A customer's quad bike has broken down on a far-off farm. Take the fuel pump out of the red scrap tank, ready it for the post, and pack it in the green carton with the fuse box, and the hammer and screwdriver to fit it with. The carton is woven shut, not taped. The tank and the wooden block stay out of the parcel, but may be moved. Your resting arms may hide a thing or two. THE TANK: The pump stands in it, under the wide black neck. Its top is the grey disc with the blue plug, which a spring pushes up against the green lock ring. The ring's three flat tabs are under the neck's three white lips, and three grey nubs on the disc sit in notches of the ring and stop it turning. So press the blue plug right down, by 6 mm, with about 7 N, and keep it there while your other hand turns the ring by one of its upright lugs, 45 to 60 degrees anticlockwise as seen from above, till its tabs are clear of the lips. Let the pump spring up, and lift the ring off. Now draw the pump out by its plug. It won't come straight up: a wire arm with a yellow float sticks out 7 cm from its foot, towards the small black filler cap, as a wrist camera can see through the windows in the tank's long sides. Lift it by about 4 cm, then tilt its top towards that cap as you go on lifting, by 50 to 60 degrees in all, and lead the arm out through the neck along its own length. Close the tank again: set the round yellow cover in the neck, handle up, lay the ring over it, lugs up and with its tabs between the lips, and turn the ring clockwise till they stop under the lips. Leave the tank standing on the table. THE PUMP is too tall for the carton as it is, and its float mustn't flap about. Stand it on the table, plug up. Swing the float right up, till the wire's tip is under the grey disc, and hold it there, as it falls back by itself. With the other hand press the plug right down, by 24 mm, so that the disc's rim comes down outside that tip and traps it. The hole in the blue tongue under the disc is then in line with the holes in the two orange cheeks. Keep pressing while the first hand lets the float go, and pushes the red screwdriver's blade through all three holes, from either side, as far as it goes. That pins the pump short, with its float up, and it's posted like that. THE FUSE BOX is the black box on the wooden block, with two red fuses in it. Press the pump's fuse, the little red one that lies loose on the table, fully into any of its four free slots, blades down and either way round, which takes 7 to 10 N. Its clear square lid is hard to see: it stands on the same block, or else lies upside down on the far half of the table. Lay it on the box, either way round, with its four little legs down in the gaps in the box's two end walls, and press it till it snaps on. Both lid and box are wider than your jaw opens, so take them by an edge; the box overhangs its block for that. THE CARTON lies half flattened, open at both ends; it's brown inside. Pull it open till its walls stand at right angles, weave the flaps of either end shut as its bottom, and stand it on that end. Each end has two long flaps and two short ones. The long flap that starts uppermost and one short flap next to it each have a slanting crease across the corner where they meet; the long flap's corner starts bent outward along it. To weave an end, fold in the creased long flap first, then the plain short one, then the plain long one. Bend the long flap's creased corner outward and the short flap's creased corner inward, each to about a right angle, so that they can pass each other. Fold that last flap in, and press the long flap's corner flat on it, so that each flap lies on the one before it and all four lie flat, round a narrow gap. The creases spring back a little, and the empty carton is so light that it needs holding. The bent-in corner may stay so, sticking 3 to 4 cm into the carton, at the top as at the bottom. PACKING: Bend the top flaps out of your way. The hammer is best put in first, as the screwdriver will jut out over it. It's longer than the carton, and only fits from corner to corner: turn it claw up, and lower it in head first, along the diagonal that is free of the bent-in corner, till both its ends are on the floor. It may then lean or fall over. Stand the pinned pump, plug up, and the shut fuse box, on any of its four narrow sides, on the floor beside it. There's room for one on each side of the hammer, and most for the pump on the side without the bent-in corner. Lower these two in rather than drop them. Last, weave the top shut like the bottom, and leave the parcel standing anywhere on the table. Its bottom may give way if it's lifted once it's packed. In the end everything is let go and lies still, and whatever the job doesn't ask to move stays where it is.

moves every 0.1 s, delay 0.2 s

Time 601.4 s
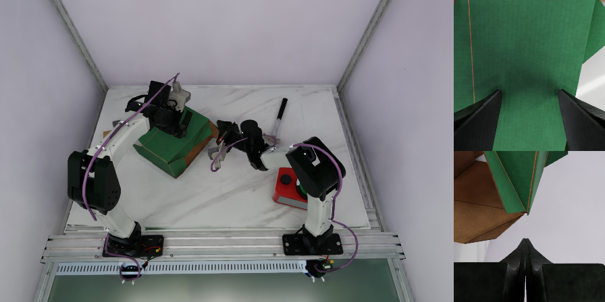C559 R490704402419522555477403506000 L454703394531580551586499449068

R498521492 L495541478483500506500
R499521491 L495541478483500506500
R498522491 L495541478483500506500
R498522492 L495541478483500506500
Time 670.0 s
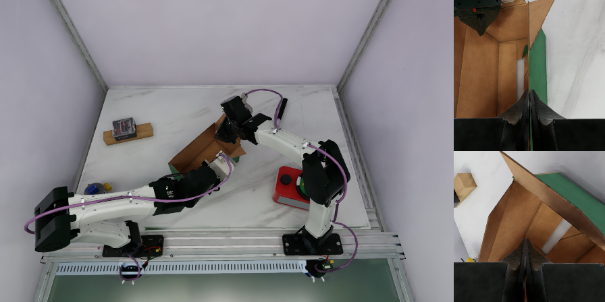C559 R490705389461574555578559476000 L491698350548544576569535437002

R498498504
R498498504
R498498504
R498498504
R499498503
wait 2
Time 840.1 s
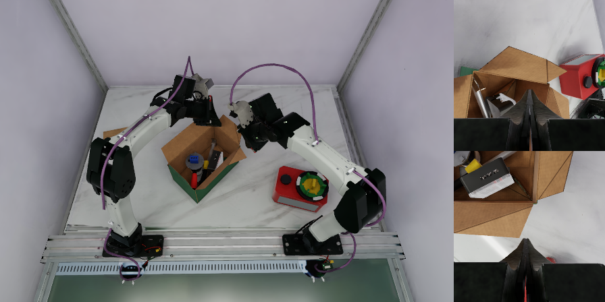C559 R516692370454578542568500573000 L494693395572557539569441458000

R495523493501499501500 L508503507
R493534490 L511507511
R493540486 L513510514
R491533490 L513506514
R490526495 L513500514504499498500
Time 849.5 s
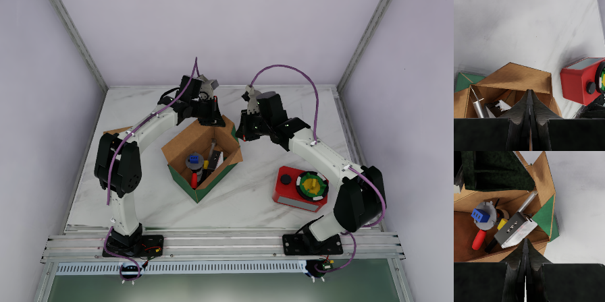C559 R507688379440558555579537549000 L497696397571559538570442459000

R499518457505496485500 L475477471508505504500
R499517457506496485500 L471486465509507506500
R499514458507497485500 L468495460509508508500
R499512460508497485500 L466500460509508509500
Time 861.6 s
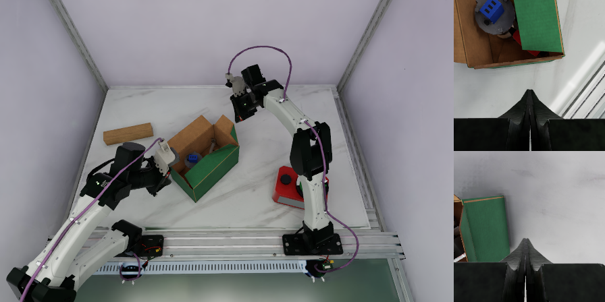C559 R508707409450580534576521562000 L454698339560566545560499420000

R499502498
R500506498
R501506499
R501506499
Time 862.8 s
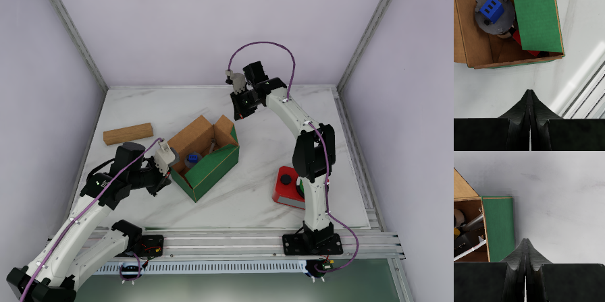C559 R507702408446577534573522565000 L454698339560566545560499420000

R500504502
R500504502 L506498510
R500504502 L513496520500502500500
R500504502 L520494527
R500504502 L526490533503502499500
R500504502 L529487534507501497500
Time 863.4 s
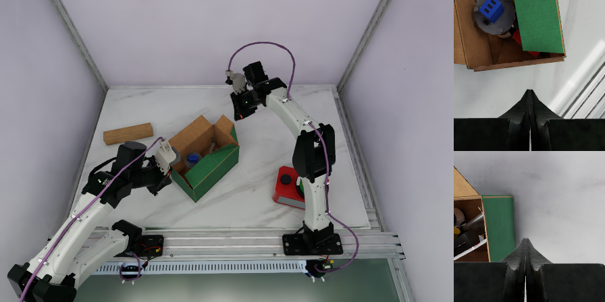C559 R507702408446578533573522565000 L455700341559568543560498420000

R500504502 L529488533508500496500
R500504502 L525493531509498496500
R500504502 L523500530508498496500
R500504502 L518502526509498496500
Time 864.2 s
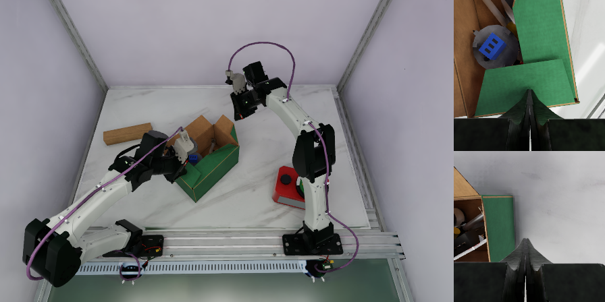C559 R507702408446578533573522565000 L466705352561568541558497419000

R500503502 L499470511500497499500
R499503502 L495460526494496496500
R499502501 L492453540489494493500
L488458548483494490500
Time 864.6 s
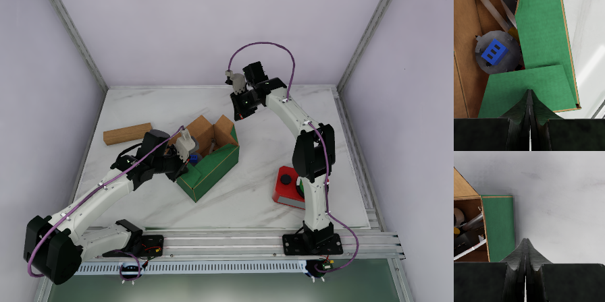C559 R507703408447578533573522565000 L467703354561567542559497419000

R500498501 L489466544479496490500
R500498502 L492466539478498488500
R500498501 L494464537479499487500
R500498501 L494462535479499487500
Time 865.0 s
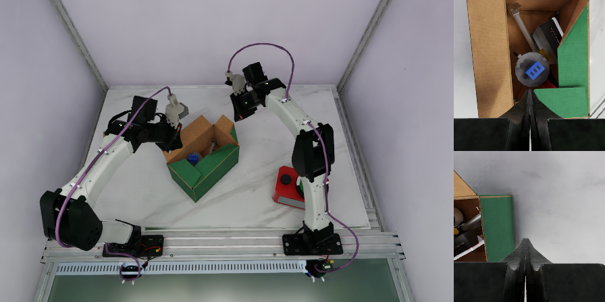C559 R507704408447578533573523565000 L461691373561568540568481429000

R499498501 L494463534478498487500
R500498501 L495471528479498488500
R499498501 L496479520479498488500
R500498501 L499502504482500491500
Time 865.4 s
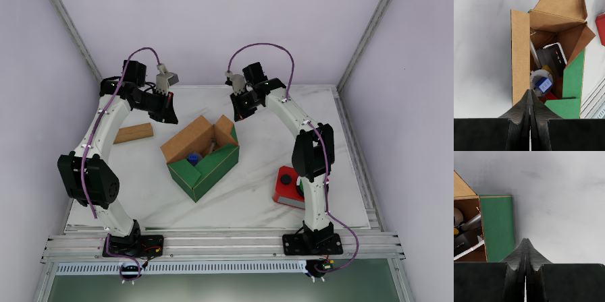C559 R507704408447578533573523565000 L457680391566567533569463437000

R500498501 L502518494486501493500
R500498501 L505532487491501495500
R500498501 L506538489495501496500
R499498501 L505532496501501497500
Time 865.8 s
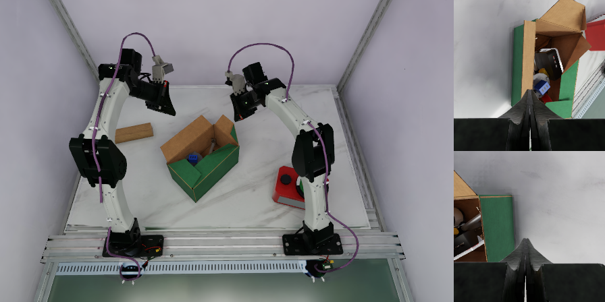C559 R507704408447578533573523565000 L455683397570567524567450446000

R500498501 L505517503507501497500
R500498501 L505505506509501496500
R500498501 L505496505509501496500
R499498501 L505495504507501497500
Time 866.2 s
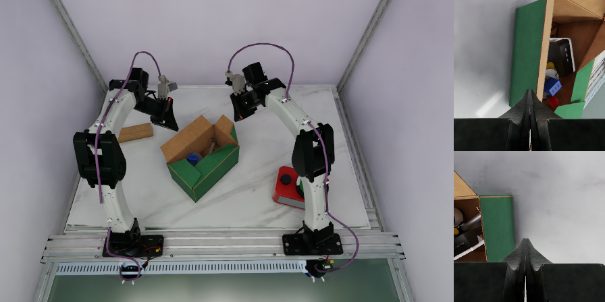C559 R507704408447578533573523565000 L455699394570569518567445450000

R500498501 L505495502506501497500
R500498501 L505496500505501497500
R500498502 L505497499505501497500
R500498501 L505496499505501497500
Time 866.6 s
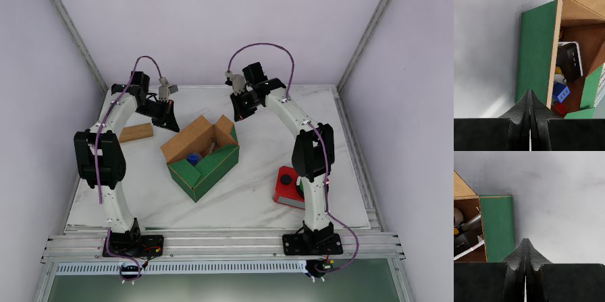C559 R507704408447578532573523565000 L455703395570568520567446449000

R500498501 L505494500505501497500
R500498501 L505493500505501497500
R499498501 L505492500504501497500
R500498501 L505490499504501497500
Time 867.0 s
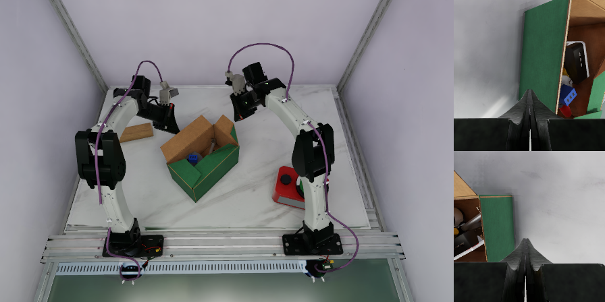C559 R507704408447578532573523565000 L455707395570568520567446448000

R500498501 L505488499504501497500
R500498501 L505487498503501497500
R499498501 L505487498503501497500
R499498501 L505486498503501497500
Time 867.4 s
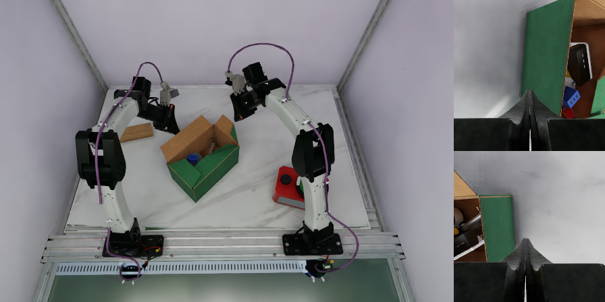C559 R507704408447578532573523565000 L455708395570568521567447448000

R500498501 L505486498503501497500
R500498501 L504486497503501497500
R500498501 L504486497503501497500
R500498501 L504487497502501497500
R500498501 L504489498502500498500
R500498501 L503491498
R500498501 L503492498
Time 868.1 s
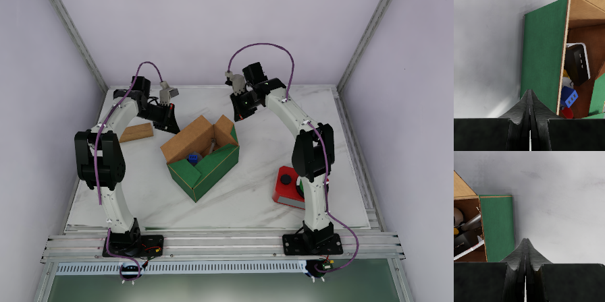C559 R507704408447578532573523565000 L455707395571567522566447447000

R500498501 L503492498
R500498501 L503491498
R499498501 L503491498
R499498501 L503491498
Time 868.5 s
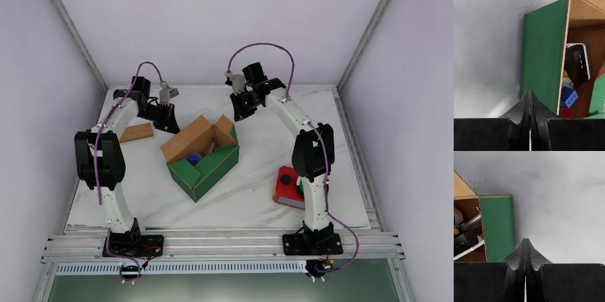C559 R507704408447578533573523565000 L455707395571567522566447447000

R499498501 L503491498
R500498501 L503491498
L503491498
L503492498
L503494499
L502498499
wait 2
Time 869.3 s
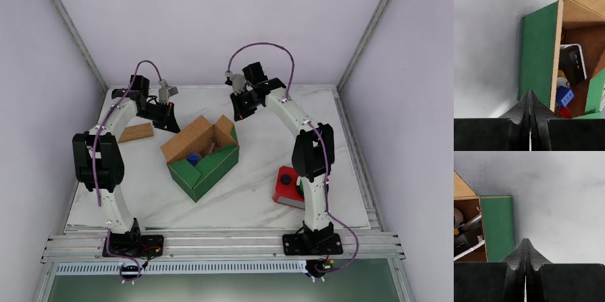C559 R507704408447578533573523565000 L456704395572566523566447446000

hold
L501502500
L506495495
L511488491
L516486485
L521486481
L522489479
L521491481
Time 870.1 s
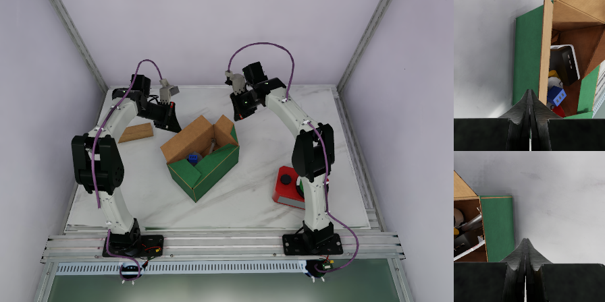C559 R507703408447578533573523565000 L458701392573565523565447446000

L520497482
L520501483
L520507483
L518511485
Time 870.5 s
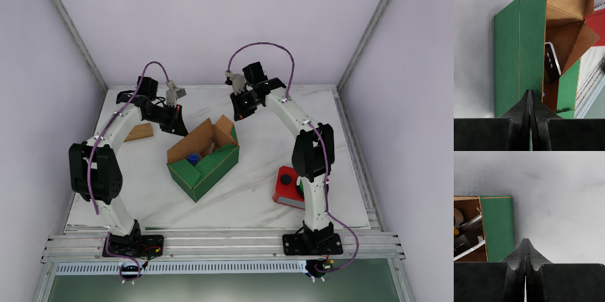C559 R507703408447578533573523565000 L465697385574564522564446445000

L513512490
L509514495
L506515498
L505516499
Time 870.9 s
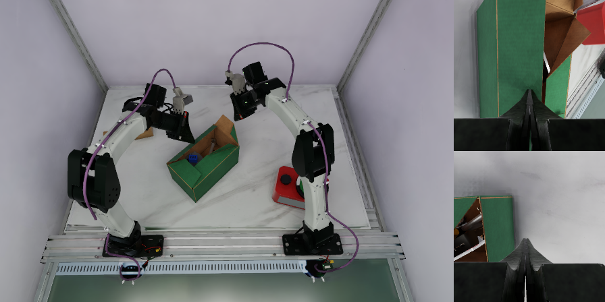C559 R507703408447578533573523565000 L471699380574564522563445445000

L504515499500499503500
L502512501501499503500
L501512502501499503500
L501514501501499503500
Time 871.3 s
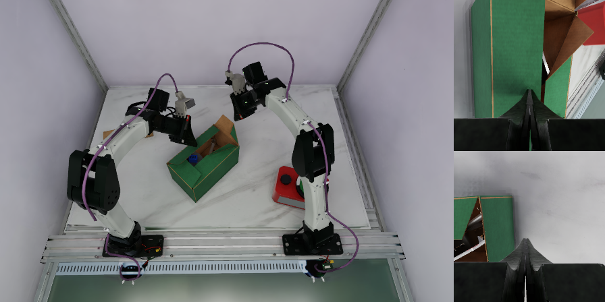C559 R507703408447578533573523565000 L473702378574564522563444446000

L501516501500499504500
L501516501500499504500
L500513501500499504500
L499512502500499504500
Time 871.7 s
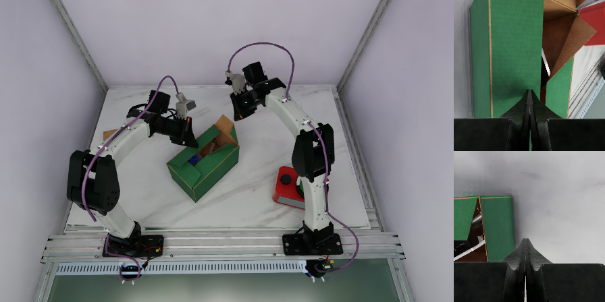C559 R507703408447578533573523565000 L474703378575563522563445445000

L498511502499499504500
L498510502499499504500
L498510502499499504500
L498510502499499504500
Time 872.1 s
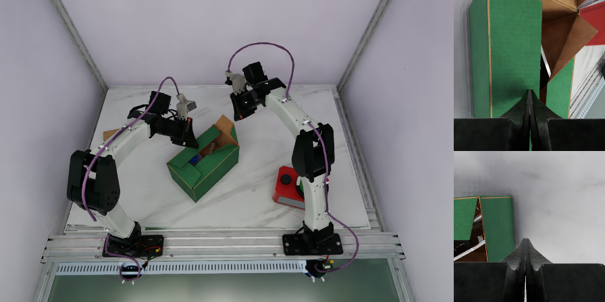C559 R507703408447578533573523565000 L474704378575563522563445445000

L498510502499498504500
L498510502499498504500
L498510502499499503500
L498509502499499503500
L498509502499499503500
L498509502499499503500
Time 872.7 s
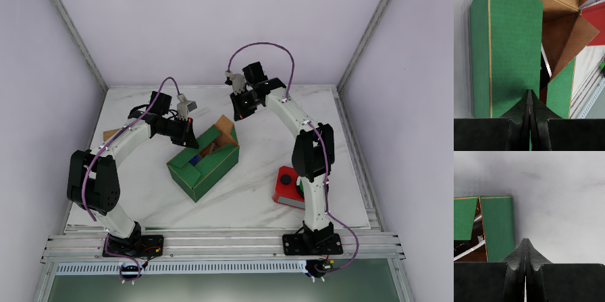C559 R507703408447578533573523565000 L474704378574564522564445445000

L498509502499499503500
L498509502
L498509502
L498508502
L498508502
L498507501
L498506501
L498506502
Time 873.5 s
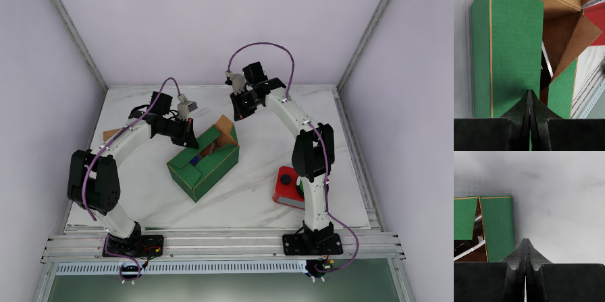C559 R507703408447578533573523565000 L474705378573564522564446446000

L498506501
L498506501
L498506502
L498506501
L498506501
L498506502
L498506501
R492495492500502500500 L498507502
R485489484 L498508501
R479487478 L498509501
R477485474 L498510501
R479484473501503499500 L498511501
R483487473501504499500 L498511501
R483494474500505499500 L498511501
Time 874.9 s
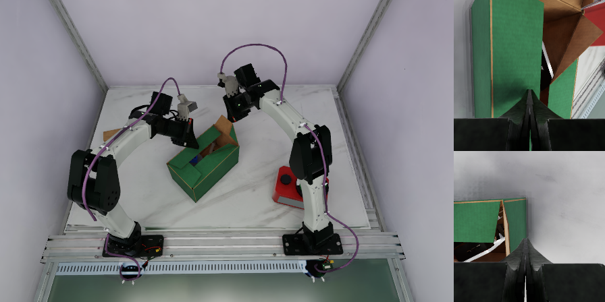C559 R500701403446578532572523566000 L474705378573564523564446445000

R483500473500504499500 L498510501
R483508475500504499500 L498510501
R484513477500504499500 L498509500
R487517480500504499500 L498509500
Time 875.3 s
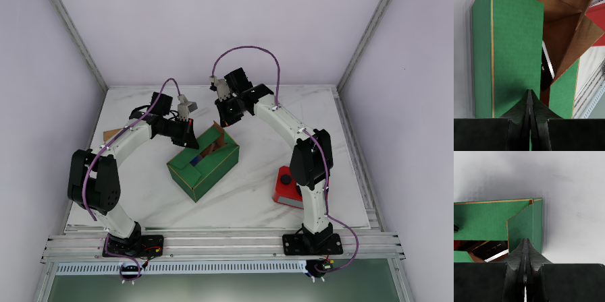C559 R493699396446578533572522566000 L474705378573564523564446445000

R489520484500503500500 L497509500
R493520489500503500500 L497509500
R496518492500503500500 L498508500
R499512494 L498507500
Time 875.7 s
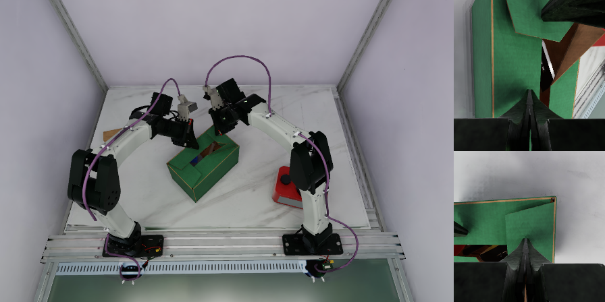C559 R488704391447578533573522565000 L474706378573564523564446446000

R501509494 L498506500
R502507494 L499505500
R504507494499502498500 L499505500
R505493493499502498500 L499505500
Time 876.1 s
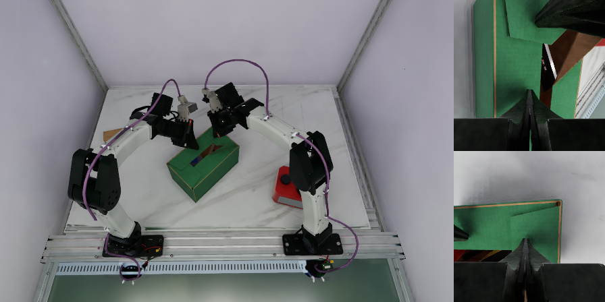C559 R487706391446577534573523565000 L474706378573565523565447446000

R506478493499502497500 L499505500
R506476493499502497500 L499505500
R509464493500502498500 L499505500
R513461490501503497500 L499505500
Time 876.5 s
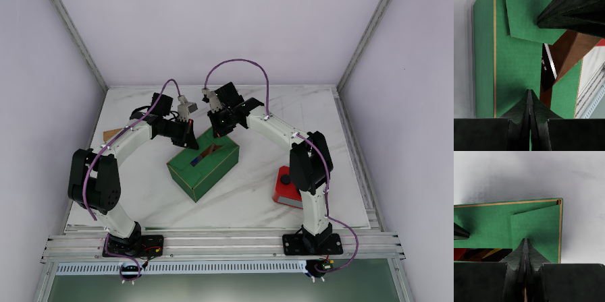C559 R487705390446577534573523565000 L474706378573565523565447446000

R514471489500503497500 L499504500
R520471479504505495500 L499504500
R524473470507506494500 L499504500
R523479469507506493500 L499504500
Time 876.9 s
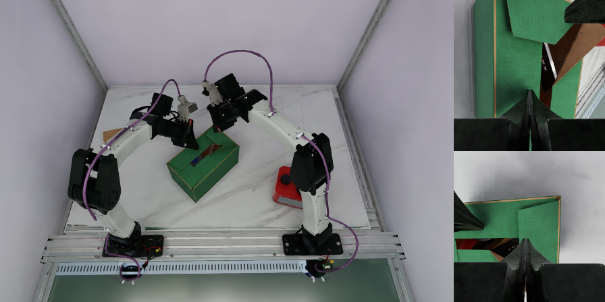C559 R488696389447577534573522564000 L474707378573565523565446446000

R525484464508507492500 L499504500
R527491466508509491500 L499504500
R529501467507510490500 L499504500
R527504471508511491500 L499504500
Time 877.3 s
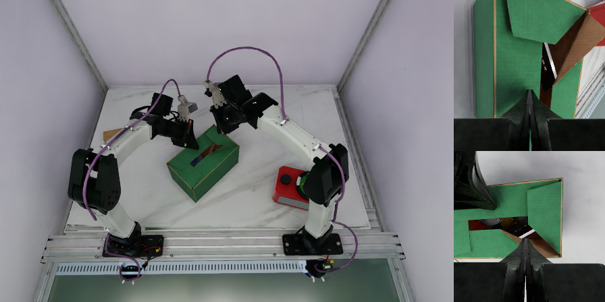C559 R492687380449575542575515565000 L474707378573565523565446446000

R525507475509511492500 L499504500
R520520485507510493500 L499504500
R514527494505508495500 L499504500
R509530503504507497500 L499504500
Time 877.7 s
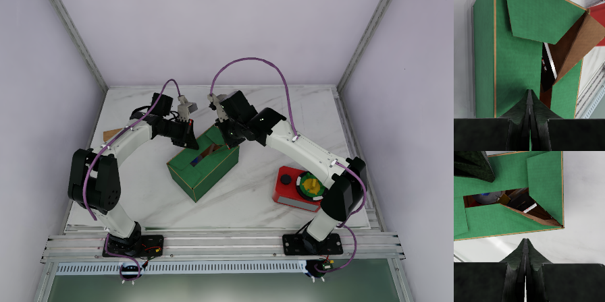C559 R498687369457576549579505562000 L474707378573565523565446446000

R507523505503506498500 L499504500
R505518505503505499500 L499504500
R504513505504504500500 L499504500
R504515503503504500500 L499504500
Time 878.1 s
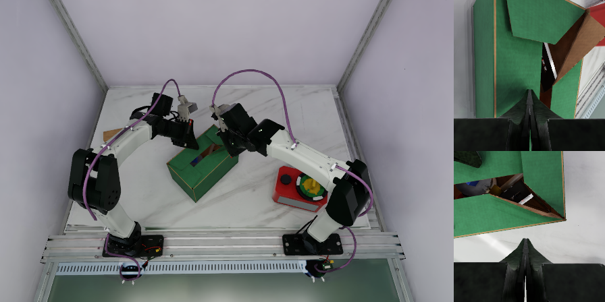C559 R500694367461577551580501559000 L474707378573565523565446446000

R506516502502504499500 L499504500
R505513502502503499500 L499504500
R505512502503503499500 L499504500
R506514501502503499500 L499504500
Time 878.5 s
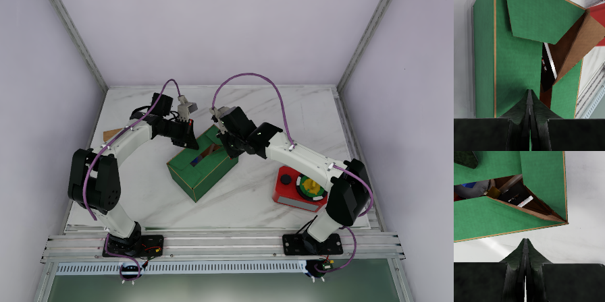C559 R500697368461576552581501559000 L474707378573565523565446446000

R507515501502503499500 L499504500
R507511501502503499500 L499504500
R506507501502503499500 L499504500
R506504501502503499500 L498504500
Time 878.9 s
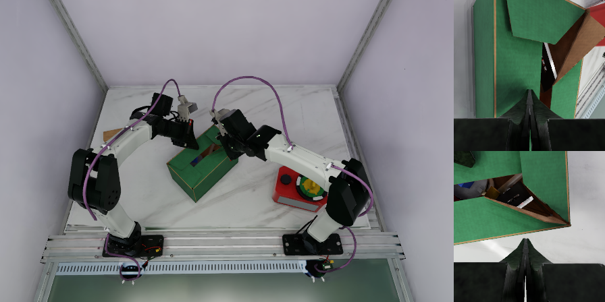C559 R500700368461576552581501559000 L474707378573565523565446446000

R507504501502503499500 L499504500
R507504500502503499500 L499504500
R507504500502503498500 L499504500
R507505500501503498500 L499504500
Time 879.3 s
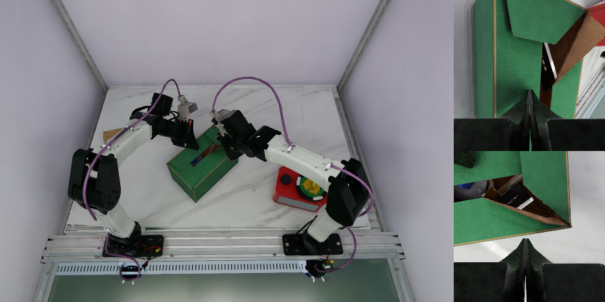C559 R500700368460576552581502559000 L474707378573565523565446446000

R508505500501503498500 L499504500
R508505500501503498500 L499504500
R508505499501503498500 L499504500
R508505499501503498500 L498504500
R508505500501503498500 L499504500
R508505500501503498500 L499504500
R508505500501503498500 L499504500
R508505500501503498500 L499504500
R508505499501503498500 L499504500
R507504499501503498500 L499504500
R505502500501503499500 L499504500
R503501500 L499504500
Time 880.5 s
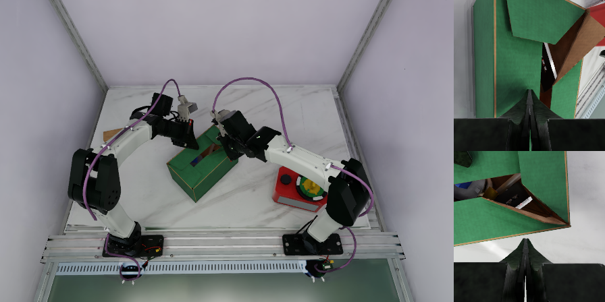C559 R500701368461576553581501559000 L474707378573565523565446446000

R503501500 L499504500
R503501500 L499504500
R502501499 L499504500
R502501499 L499504500
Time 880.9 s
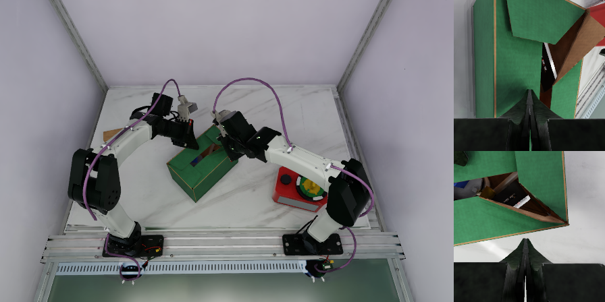C559 R501701368462576553582500558000 L474707378573565523565446446000

R502501500 L498504500
R502501499 L499504500
R498499509 L499503500
R494498519 L499502500
R490498527 L499501500
R486498533 L498500500
R488507532
R489513529
R491519522
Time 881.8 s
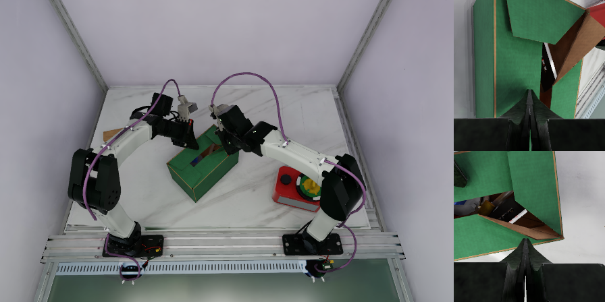C559 R498700375463575555583500556000 L474707378573565523565446446000

R490520519
R491519514
R492519511
R494517507
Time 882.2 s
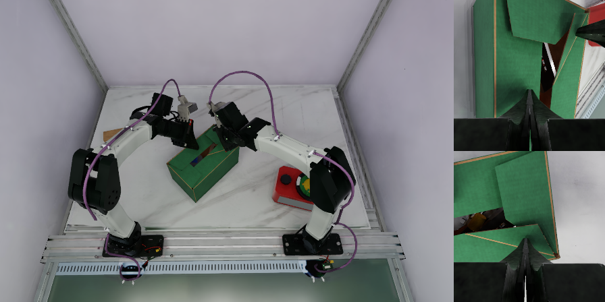C559 R497705380465576555584499555000 L474707378573565523565446446000

R497518504
R500518502498498498500
R500518501498498498500
R501518500498498497500
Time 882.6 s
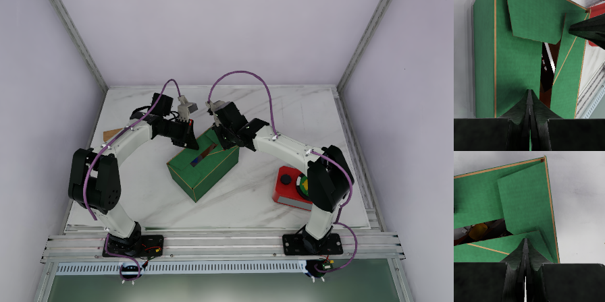C559 R495705382462573557583500555000 L474707378573565523565446446000

R501518500497498497500
R501501500497498497500 L496490498
R501484500497498497500 L492481497
R501467500497498497500 L490471496
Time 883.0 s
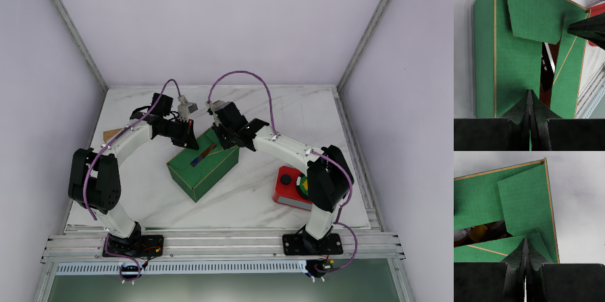C559 R495705383462573557583500555000 L474707378573565523565446446000

R500453501498498498500 L488463496
R501469500497498498500 L490461499504501498500
R504492497496498496500 L492464499505501497500
R506511495494498494500 L495467498505501497500
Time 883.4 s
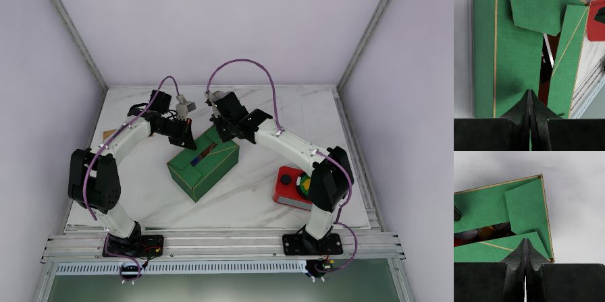C559 R494692384461571558583501555000 L471704377570568520567446449000

R505515495494498494500 L497466498506502496500
R503512498496499496500 L498463500507502496500
R501510500497499497500 L498463501508502496500
R500509501497499497500 L499465501508502495500
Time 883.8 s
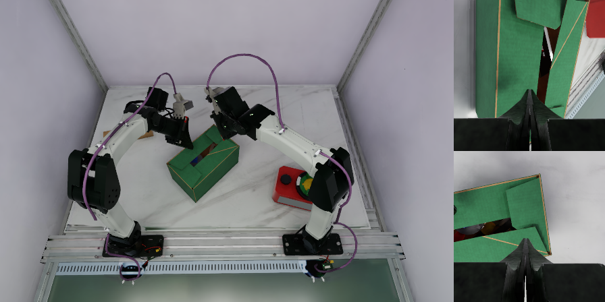C559 R495690383462573557583500555000 L469702376569570518568445451000

R500509501497499497500 L500468501508501495500
R500509501497499497500 L501470500508501495500
R499508502498498498500 L502470501508501495500
R499507502498499498500 L502470501508501495500
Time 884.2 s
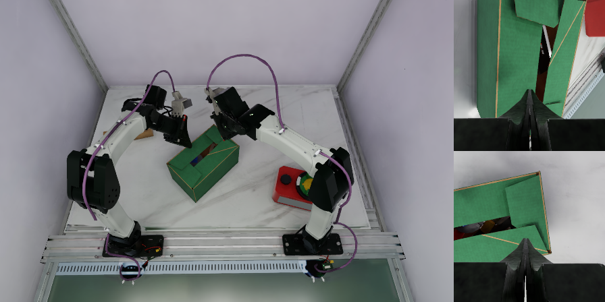C559 R495691382463574556583500555000 L468700376569570518568446451000

R499506502 L502471502508501495500
R499504502 L503471502508501495500
R499503502 L503471502509501495500
R499502502 L503471502509501495500
